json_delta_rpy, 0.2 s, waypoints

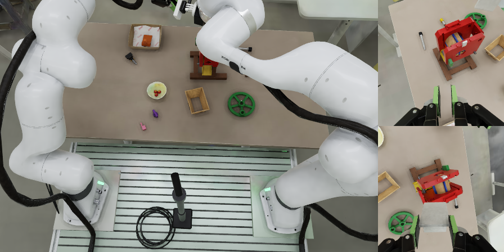R 458 -76 314, 33 -2 -94, 91 -26 33, 48. L 635 61 258, -22 -63 -75, -95 32 0, 21. Camera -204 -17 1076, 38 0 -92, 4 -100 1

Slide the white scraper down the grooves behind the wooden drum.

{"right": {"position": {"x": 12.0, "y": 0.1, "z": 8.9}, "rotation": {"roll": 1.3, "pitch": 2.0, "yaw": -9.0}, "grip": 0.09}, "left": {"position": {"x": -0.3, "y": 0.0, "z": -0.1}}}
